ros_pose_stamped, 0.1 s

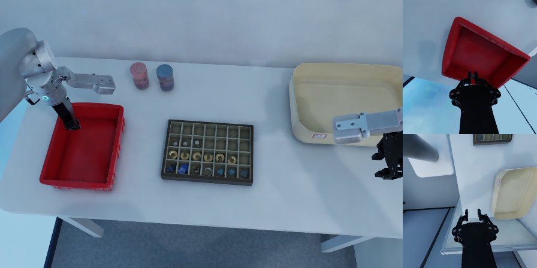R 383 -294 269, 0 -1 -100, 100 2 0, 30. L 496 403 113, 0 0 -100, -89 -46 0, 10. Camera 122 37 862, 45 4 -89, 9 -100 0
right_pose: {position: {x: 0.3829, y: -0.2941, z: 0.2686}, orientation: {x: 0.701, y: 0.713, z: -0.003, w: 0.001}}
right_gripper: {position: 0.0296}
left_pose: {position: {x: 0.4961, y: 0.4031, z: 0.1134}, orientation: {x: 0.855, y: -0.519, z: -0.001, w: 0.001}}
left_gripper: {position: 0.0101}

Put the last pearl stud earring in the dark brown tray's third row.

right_pose: {position: {x: 0.3829, y: -0.2941, z: 0.2684}, orientation: {x: 0.701, y: 0.713, z: -0.003, w: 0.001}}
right_gripper: {position: 0.0298}
left_pose: {position: {x: 0.4983, y: 0.3972, z: 0.1132}, orientation: {x: 0.854, y: -0.521, z: -0.003, w: 0.000}}
left_gripper: {position: 0.0050}
